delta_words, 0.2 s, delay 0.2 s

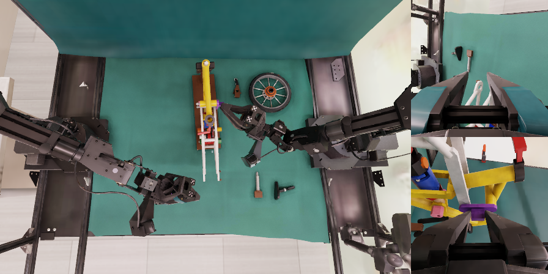R 63 561 215, -89 -7 46, 0 -99 -15, 19. L -25 613 -37, 71 63 -31, -69 72 -12, 26. Camera 793, 2 97 22, 100 -2 0

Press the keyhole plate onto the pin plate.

R right 0 close 19 L left 16 down 42 near 5 tipaway 1 ccw 5 tipleft 17 open 1
